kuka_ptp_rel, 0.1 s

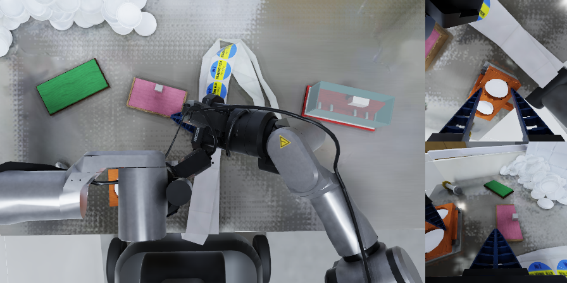R joints -29 -27 27 -80 100 -52 25, 412 18 53, 21 80 -56, 97 -26 -1, 0. L joints -69 37 -77 -110 65 82 59, 267 54 51, 0 -1 -100, -84 -54 0, 63. Camera 315 -28 839, 6 -4 -100, -1 -100 4

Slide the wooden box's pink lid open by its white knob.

L: PTP_REL {A1 -0.65, A2 0.49, A3 0.68, A4 -0.95, A5 1.03, A6 0.79, A7 -0.38}
L: GRIP(62.7)
